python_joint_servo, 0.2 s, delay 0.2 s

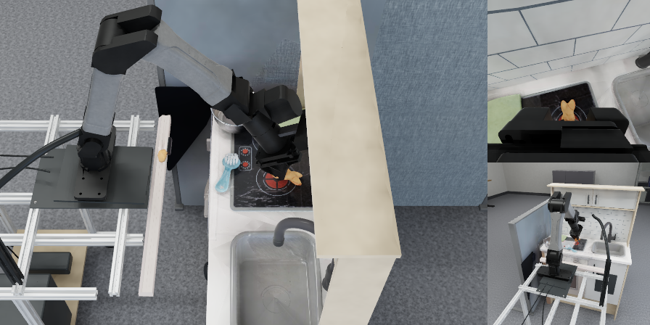R joints -2 107 62 -10 8 10, 412 -31 97, 55 -16 -82, -25 -97 2, 18. Camera 323 -844 1266, 1 58 -81, 100 0 1
arm.servo_j([-0.035, 1.865, 1.077, -0.182, 0.142, 0.170])
arm.gripper.move(0.018)

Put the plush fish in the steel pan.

arm.servo_j([0.207, 1.632, 1.056, -0.463, 0.252, 0.394])
arm.gripper.move(0.000)
